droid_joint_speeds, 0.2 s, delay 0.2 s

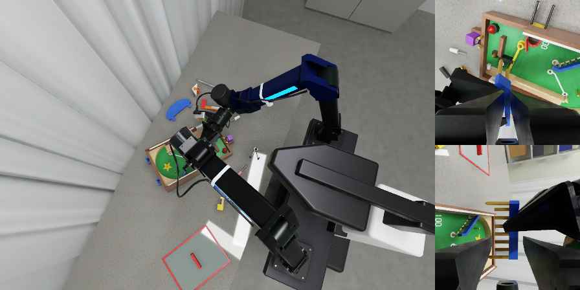R joints 12 119 67 18 -57 65, 437 2 211, 25 93 -26, 19 22 96, 42. L joints -22 123 108 -59 17 0, 425 23 215, 11 -37 -92, 42 86 -29, 6. Camera 303 190 962, 11 -26 -96, -92 -39 0

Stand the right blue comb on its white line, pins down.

[-0.01, -0.01, -0.01, -0.02, 0.02, -0.01, 0.50, 0.01, 0.01, 0.00, 0.00, 0.00, 0.00, 1.00]
